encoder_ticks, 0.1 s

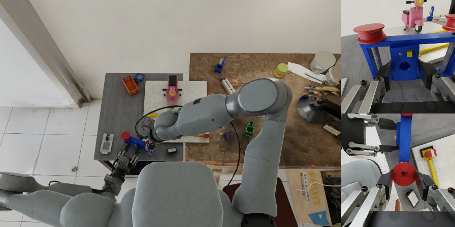R joints -122 -84 80 112 128 -29 13, 330 115 120, 7 27 -96, 95 -32 -2, 39. L joints 15 -20 97 -119 -32 -40 -58, 347 190 57, 90 -33 -27, -35 -94 0, 40. Camera -7 4 1229, 40 2 -91, 1 -100 -1
655,1095,2963,3322,3510,1714,2197,39,2216,1819,3155,697,1685,1589,1385,40

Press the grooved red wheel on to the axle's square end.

641,1100,2968,3321,3503,1708,2208,0,2216,1819,3155,697,1685,1589,1385,0
